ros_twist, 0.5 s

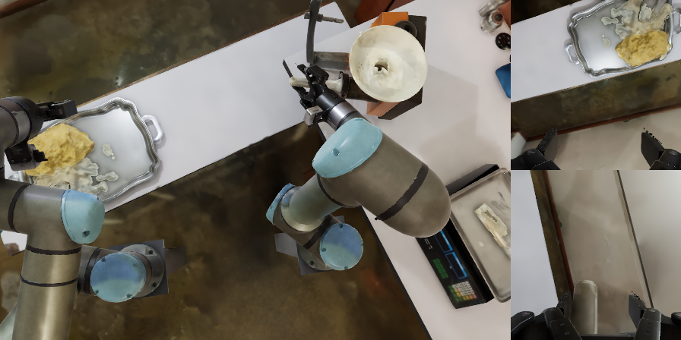R 489 -253 359, 82 42 -39, 47 -10 88, 65. L 373 343 610, 45 1 -89, -2 100 0, 87. Camera 62 -4 1407, 16 -8 -98, -13 -99 6

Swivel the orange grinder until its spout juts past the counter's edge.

right_twist: {linear: {x: 0.000, y: 0.012, z: -0.012}, angular: {x: 0.00, y: -0.01, z: -0.05}}
right_gripper: {position: 0.064}
left_twist: {linear: {x: 0.000, y: 0.000, z: 0.000}, angular: {x: 0.00, y: 0.00, z: 0.00}}
left_gripper: {position: 0.087}
